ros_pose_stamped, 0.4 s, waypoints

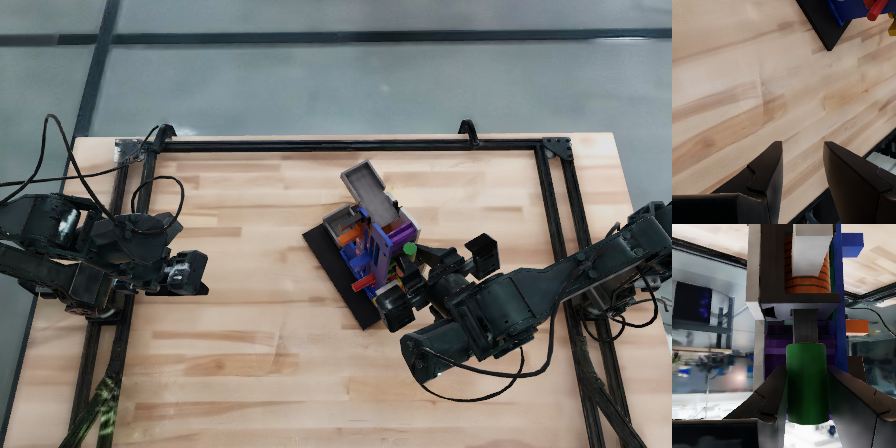R -2 -93 280, 76 43 -49, -51 86 -3, 20. L -35 237 221, -9 -59 -80, -21 -78 59, 21. Camera -310 11 1041, 43 1 -90, 0 -100 -1
right_pose: {position: {x: -0.0016, y: -0.0931, z: 0.2796}, orientation: {x: -0.233, y: 0.832, z: 0.121, w: 0.488}}
right_gripper: {position: 0.0200}
left_pose: {position: {x: -0.0350, y: 0.2370, z: 0.2214}, orientation: {x: 0.943, y: -0.112, z: -0.010, w: 0.313}}
left_gripper: {position: 0.0215}

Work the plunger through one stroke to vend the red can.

right_pose: {position: {x: -0.0011, y: -0.0930, z: 0.2892}, orientation: {x: -0.233, y: 0.831, z: 0.122, w: 0.490}}
right_gripper: {position: 0.0000}
left_gripper: {position: 0.0207}
